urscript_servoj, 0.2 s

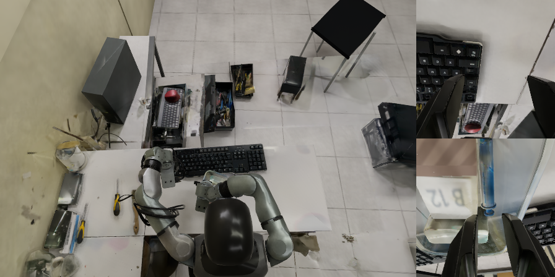R joints -116 -3 109 5 9 28 57, 239 67 75, 25 -5 -97, 26 97 1, 21. L joints -112 56 -125 40 20 -64 -36, 308 233 109, 2 12 -99, -16 98 12, 59. Camera 15 49 1096, 40 1 -91, -2 -100 -2
servoj([-2.0196, -0.0553, 1.9011, 0.0855, 0.1526, 0.4907, 0.9880]) # right
rq_move(188) # right
servoj([-1.9465, 0.9779, -2.1800, 0.7047, 0.3493, -1.1117, -0.6354]) # left
rq_move(71) # left

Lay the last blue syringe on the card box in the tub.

servoj([-2.0699, -0.0977, 1.8620, 0.0322, 0.1749, 0.4891, 1.0196]) # right
rq_move(141) # right
rq_move(74) # left
